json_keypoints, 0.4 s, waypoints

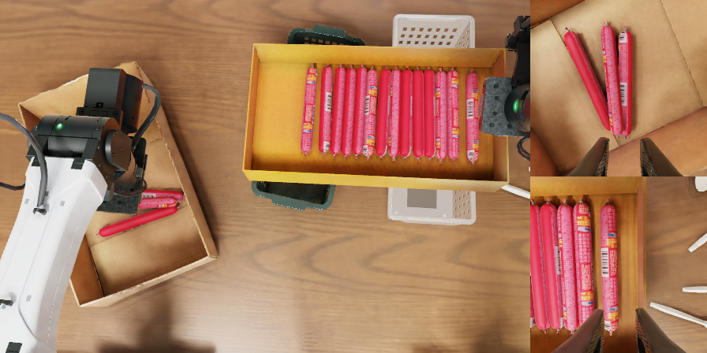R 386 -255 198, 33 -1 -94, -6 -100 -1, 20. L 293 273 152, 4 24 -97, 100 -6 2, 20. Camera 144 -3 875, 21 9 -97, 2 -100 -9
{"right": {"points": [346.1, -253.5, 311.1, 387.6, -234.5, 198.3, 385.0, -274.8, 197.8]}, "left": {"points": [288.1, 243.5, 268.5, 312.8, 271.6, 152.7, 272.6, 274.1, 151.8]}}

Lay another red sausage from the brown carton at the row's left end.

{"right": {"points": [346.1, -253.5, 311.3, 387.8, -234.9, 198.6, 385.3, -274.4, 198.1]}, "left": {"points": [276.1, 259.8, 268.0, 300.5, 289.8, 152.7, 260.7, 289.0, 151.0]}}
